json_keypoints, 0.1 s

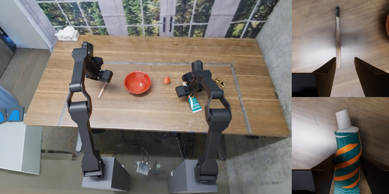R 455 -227 20, 21 7 -98, 34 -94 1, 36. L 470 292 111, 13 -10 -99, -26 -96 7, 32. Camera -96 2 934, 49 3 -87, 3 -100 -1
{"right": {"points": [429.6, -235.5, 137.5, 445.4, -200.9, 20.3, 464.3, -253.4, 20.6]}, "left": {"points": [454.8, 304.9, 229.3, 463.3, 267.4, 112.7, 477.0, 317.5, 109.2]}}

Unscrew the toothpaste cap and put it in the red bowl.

{"right": {"points": [428.6, -235.0, 144.7, 451.1, -216.7, 27.9, 458.0, -235.5, 27.9]}, "left": {"points": [451.4, 301.0, 231.6, 459.5, 262.5, 115.3, 474.2, 312.9, 111.5]}}
